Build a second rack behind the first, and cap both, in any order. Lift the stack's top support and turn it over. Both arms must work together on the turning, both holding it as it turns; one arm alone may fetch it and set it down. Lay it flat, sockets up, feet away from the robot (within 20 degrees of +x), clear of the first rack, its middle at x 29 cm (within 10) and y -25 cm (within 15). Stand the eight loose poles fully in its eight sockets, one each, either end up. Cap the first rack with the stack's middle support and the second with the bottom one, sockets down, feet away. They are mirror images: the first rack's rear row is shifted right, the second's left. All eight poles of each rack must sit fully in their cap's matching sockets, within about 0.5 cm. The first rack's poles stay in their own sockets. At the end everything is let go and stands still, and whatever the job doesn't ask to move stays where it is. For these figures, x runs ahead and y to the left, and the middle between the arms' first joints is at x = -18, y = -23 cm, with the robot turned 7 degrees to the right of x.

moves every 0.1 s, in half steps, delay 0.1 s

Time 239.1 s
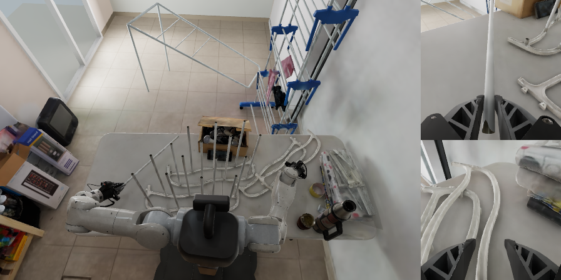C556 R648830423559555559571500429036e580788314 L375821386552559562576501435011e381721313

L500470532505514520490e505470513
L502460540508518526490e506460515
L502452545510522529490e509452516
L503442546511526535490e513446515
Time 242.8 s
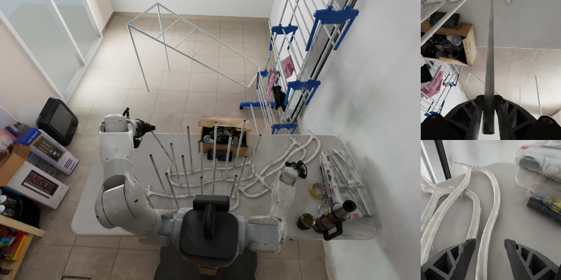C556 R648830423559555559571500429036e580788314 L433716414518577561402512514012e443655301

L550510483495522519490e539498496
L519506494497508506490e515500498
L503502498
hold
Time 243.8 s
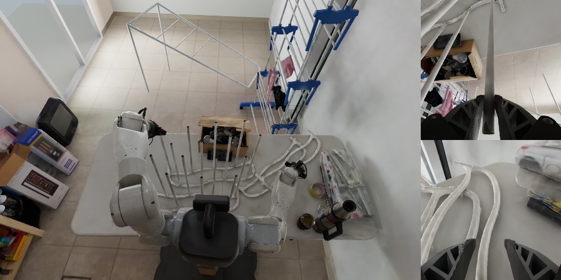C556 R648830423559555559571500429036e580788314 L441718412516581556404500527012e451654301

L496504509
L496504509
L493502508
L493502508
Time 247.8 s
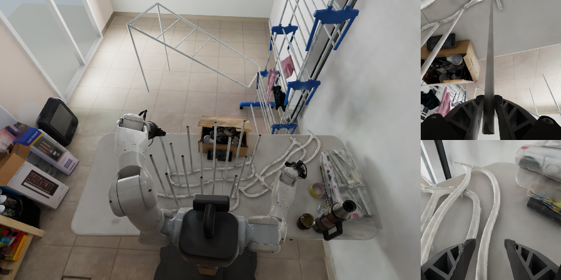C556 R648830423559555559571500429036e580788314 L439727417516581556404500528012e449654308

L502508499
L502510499
L502510499
L500500500
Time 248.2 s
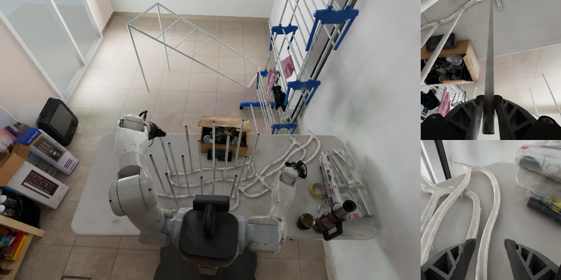C556 R648830423559555559571500429036e580788314 L439728417516581556404500528012e449654308

hold
hold
L502504499
L502504499
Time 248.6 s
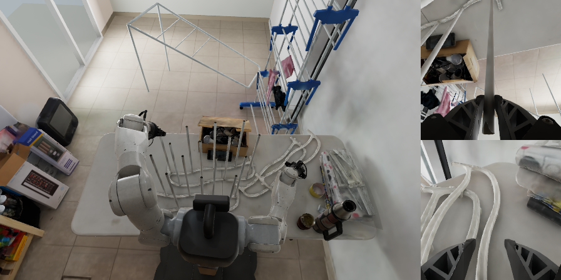C556 R648830423559555559571500429036e580788314 L439728417516581556404500527012e449654308

hold
hold
hold
hold
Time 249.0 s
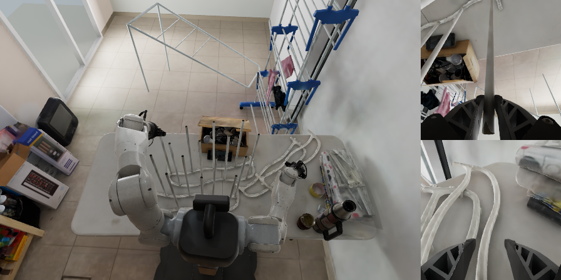C556 R648830423559555559571500429036e580788314 L439728417516581556404500527012e449654308

L500502500500500500514
L500502500500500500511
L500500500501500502508
L500496500
L501496502
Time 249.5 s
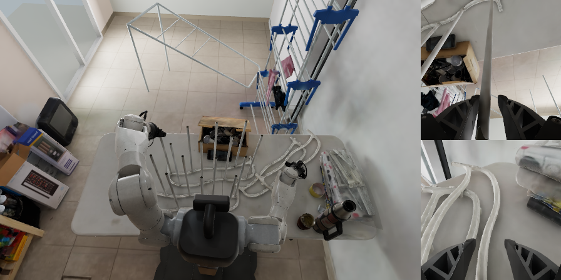C556 R648830423559555559571500429036e580788314 L439729417516582556404500527021e449654308

L499496503
L501482502
L500468500
L498436497502500499515
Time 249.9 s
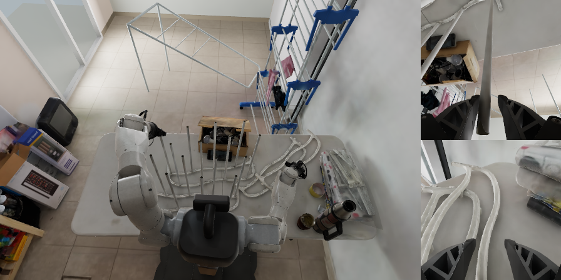C556 R648830423559555559571500429036e580788314 L439727417516581556404500527021e449654308

L496412493502500499515
L495438499503500501508
L496478500
hold
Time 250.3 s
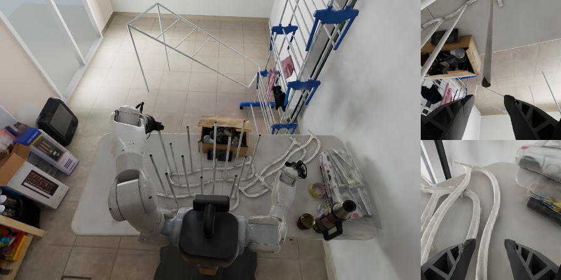C556 R648830423559555559571500429036e580788314 L439714416517581556404500528036e449654304

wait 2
L477454504513492495500e496500484
L438366508536480482500e486500455
L427342505541478479500e481502451
L458414499521490488500e488502475
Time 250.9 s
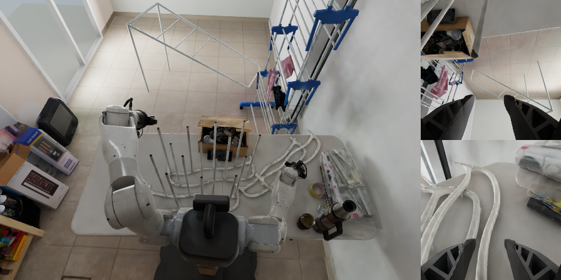C556 R648830423559555559571500429036e580788314 L431698417517570569402504519036e448654300

L493484500
hold
hold
hold
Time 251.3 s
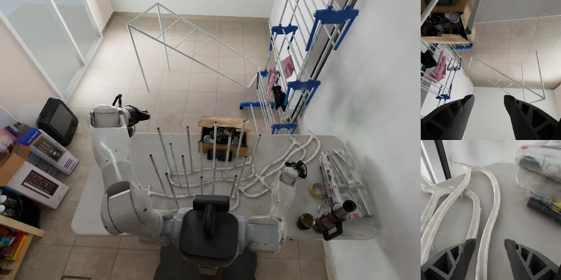C556 R648830423559555559571500429036e580788314 L429691417518566573402507518036e447654297

R516458523503496489500e514490513
R541380564509490467500e541472527
R546356573512490461500e548464532
R522422538506494478500e526480517
R502488508
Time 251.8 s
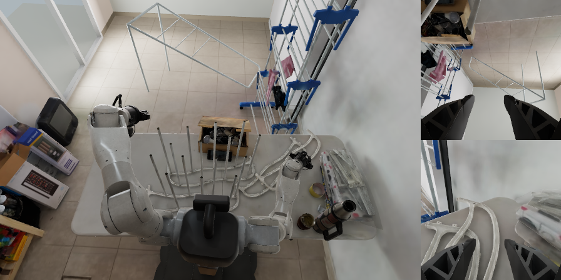C556 R655810433565540565573490433036e586784318 L428692417518566573402507518036e447654297

R498504501
hold
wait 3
R492558486502502515500e486510496
R472666456504506544500e463526487
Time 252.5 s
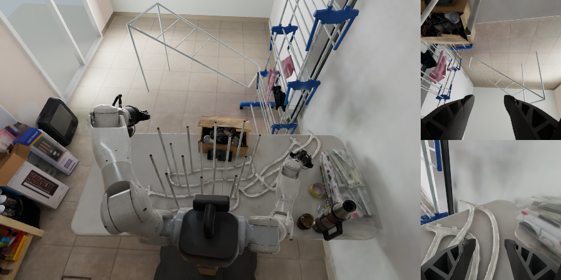C556 R655811433564540565574490433036e586784318 L428692417518566573402507517036e447654297

R466698437502510552500e457528481
R483612454497508527500e477514488
R502520487
R505496501
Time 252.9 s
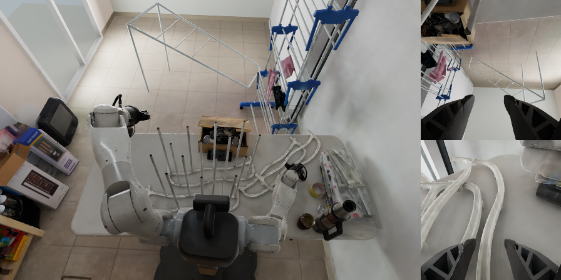C556 R649838425555554563571509430036e580788316 L428692417518566573402507517036e447654297

R503496501
R503496501
hold
hold
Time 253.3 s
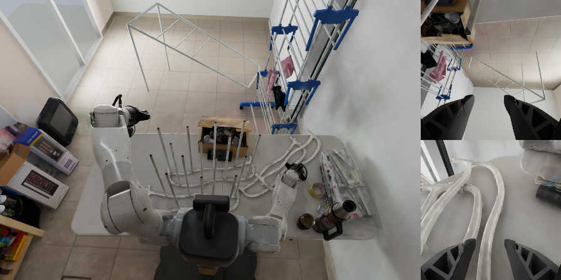C556 R650837426556554563571509430036e580788316 L428692417518566573402507517036e447654297

hold
R489502497505502504500
R478506494507502508500
R473510493507502508500
R486512496
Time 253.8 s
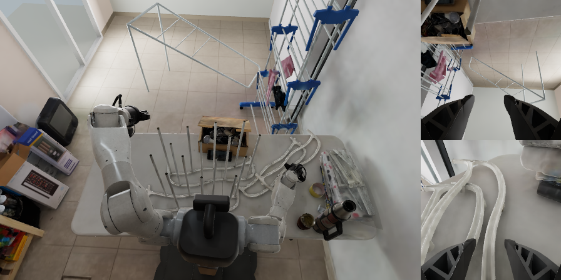C556 R647838425555553565570514430036e579789315 L428692417518566573402507517036e447654297

R495516499
R497520499
R497518502
R497512502
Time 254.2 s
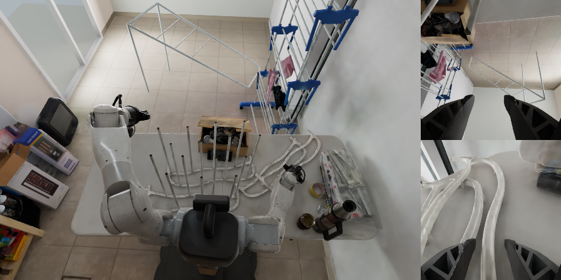C556 R647841424555553565569515429036e578789314 L428692417518566573402507517036e447654297

R497504502
R497500502500498500464
R497500502500498500464
R497500502498500501479
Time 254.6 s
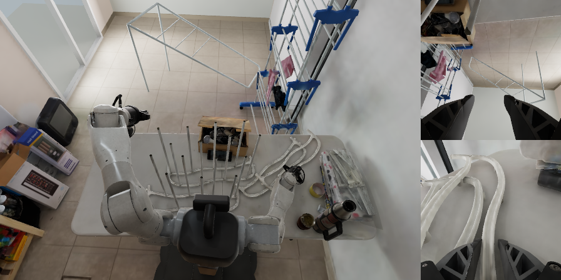C556 R646842424554553565569515429018e578789315 L428692417518566573402507517036e447654297

R497500502498500501486
R498502501500500500486
R498502501500500500486
R498484501
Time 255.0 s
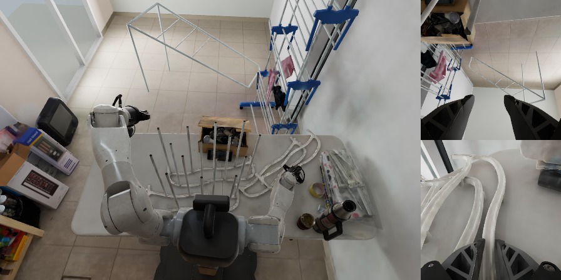C556 R646842425555553565569515429015e578789315 L428692417518566573402507517036e447654297

R498464501
R515430498
R531408494
R543394491
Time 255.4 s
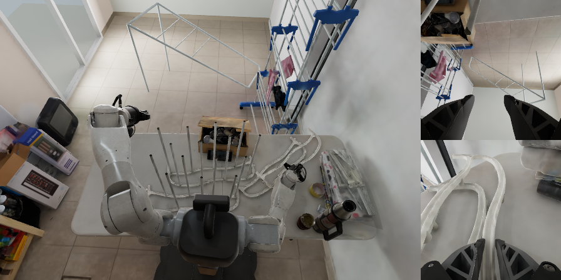C556 R647833424554555564569515430015e578789313 L428692417518566573402507517036e447654297

R539398492
R525438495
R512474500
hold
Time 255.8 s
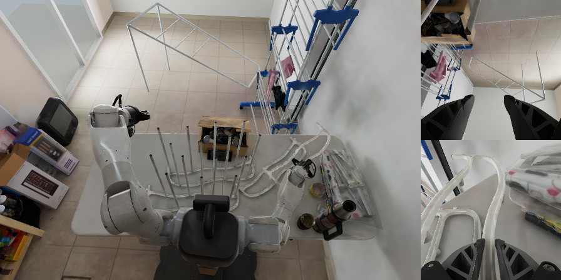C556 R653818423554554565569515429015e582788313 L428692417518566573402507517036e447654297

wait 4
R498470517506500499490e502498508
R486398561520500491490e503490530
R468298608540502482490e504478560
R444208631556502477490e505464585
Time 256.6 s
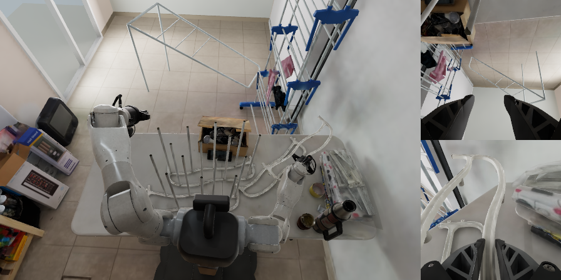C556 R651804430557545568569519430015e582786316 L428692417518566573402507517036e447654297

R459304581536500486490e502474556
R448280562543500487490e504466560
R425208550557504486490e504450576
R435264535546500488490e503460558
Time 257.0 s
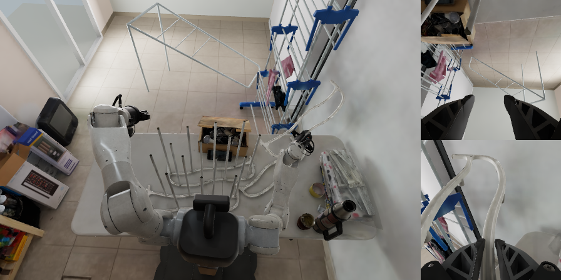C556 R641756447563515576570533436015e583780329 L428692417518566573402507517036e447654297

R437290506542500492490e502458552
R426274487548502496490e502448556
R415250472554498494490e503442558
R447356475530498497490e501462534
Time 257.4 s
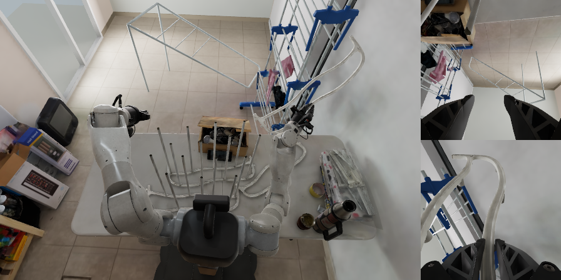C556 R627707448564484575571549450015e584771342 L428692417518566573402507517036e447654297

R476446491511500499490e501484513
R495490499
hold
hold
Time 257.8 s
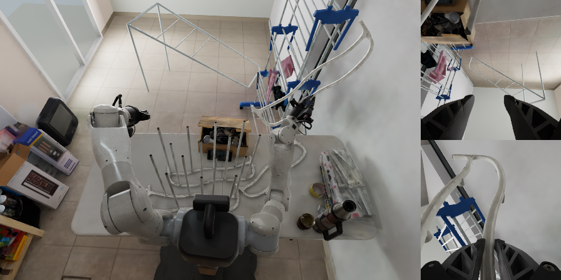C556 R622695446564477574572553455015e584766345 L428692417518566573402507517036e447654297

hold
R476474498500496496490e504490507
R419408484498490485490e509462525
R354334454501488469490e515428542
R315296414505490456490e519402549
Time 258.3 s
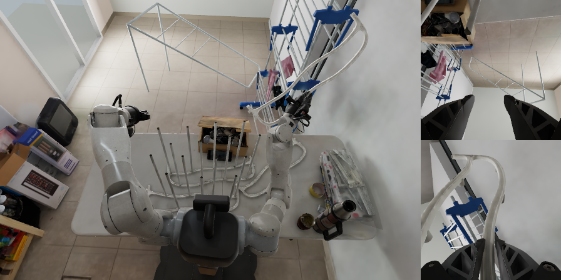C556 R612684444559475577577547456014e585761348 L428692417518566573402507517036e447654297

R314312388502494448490e518394540
R347352385504502451490e516406528
R404410417506504467490e511438515
R460464466503500485490e505476504
